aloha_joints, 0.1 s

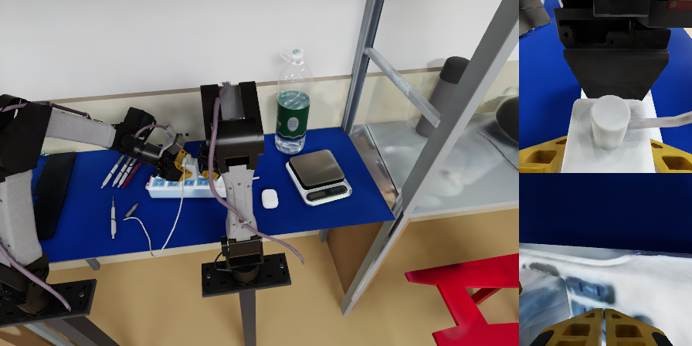R joints 1 98 61 -52 -24 11, 291 -157 56, 0 41 -91, -18 -90 -40, 0. L joints -30 116 69 -12 57 51, 305 -106 77, -18 -87 -47, -98 17 6, 36. Camera -330 -211 708, 68 -11 -73, -15 -99 0
[-0.520, 2.022, 1.201, -0.208, 1.000, 0.884, 0.38, 0.018, 1.712, 1.066, -0.915, -0.411, 0.199, 0.00]

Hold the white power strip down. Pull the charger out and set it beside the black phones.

[-0.519, 1.944, 1.227, -0.271, 1.024, 0.869, 0.00, 0.025, 1.731, 1.084, -0.955, -0.361, 0.207, 0.00]
